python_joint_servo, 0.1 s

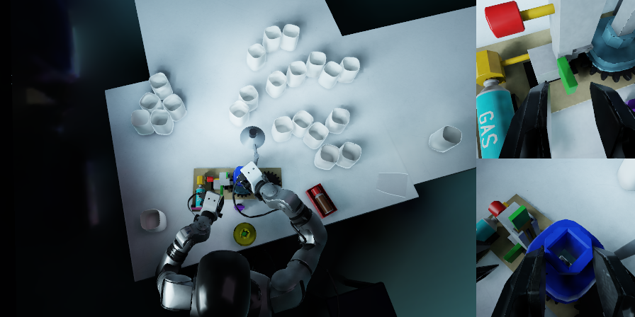R joints -59 -41 23 -10 75 69 -16, 361 -42 166, 59 49 -64, 65 -76 1, 34. L joints -20 26 -19 -33 -52 63 38, 305 55 73, 77 -27 -57, -33 -94 0, 31. Camera 77 -22 1150, 33 0 -94, -1 -100 0
right.servo_j([-1.028, -0.715, 0.393, -0.168, 1.306, 1.209, -0.271])
right.gripper.move(0.034)
left.servo_j([-0.351, 0.459, -0.333, -0.569, -0.899, 1.097, 0.663])
left.gripper.move(0.031)

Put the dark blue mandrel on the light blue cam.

right.servo_j([-1.004, -0.717, 0.408, -0.170, 1.278, 1.183, -0.245])
right.gripper.move(0.000)
left.gripper.move(0.030)
